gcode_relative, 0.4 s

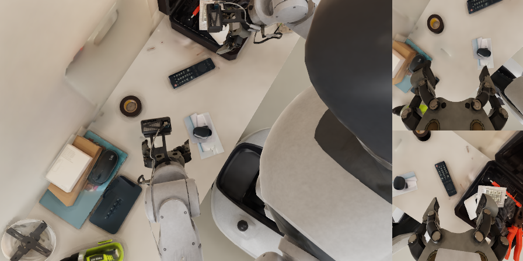R 367 -234 143, 53 36 -76, 58 -81 2, 91. L 318 119 159, 41 -39 -83, -75 -65 -6, 103. Camera 202 155 954, 9 -14 -99, -85 -52 0

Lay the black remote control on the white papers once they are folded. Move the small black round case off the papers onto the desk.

T1 G91 G1 X8.0 Y42.8 Z-37.0 A-4.6 B5.8 C10.8 S75.2
T2 G91 G1 X-22.9 Y-40.0 Z-35.6 A1.9 B3.1 C-5.9 S99.7
